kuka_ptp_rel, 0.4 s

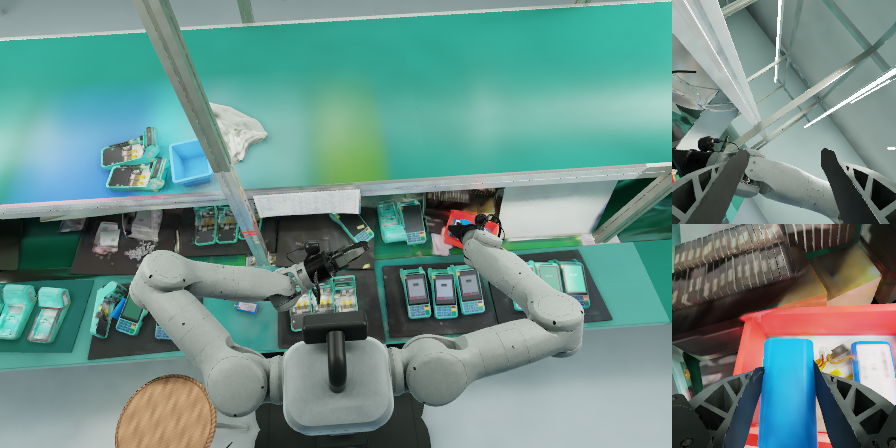R joints -147 13 115 -96 125 5 -23, 501 -468 95, 67 -14 -73, -37 -91 -18, 36. L joints 162 48 -129 -128 -153 -36 -48, 330 -92 361, 30 -91 29, -58 7 82, 58. Camera -132 -7 1327, 48 -2 -88, -7 -100 -2

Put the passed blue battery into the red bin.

R: PTP_REL {A1 -4.08, A2 7.48, A3 0.91, A4 3.89, A5 2.85, A6 -2.94, A7 -7.77}
R: GRIP(22.1)
L: GRIP(58.1)
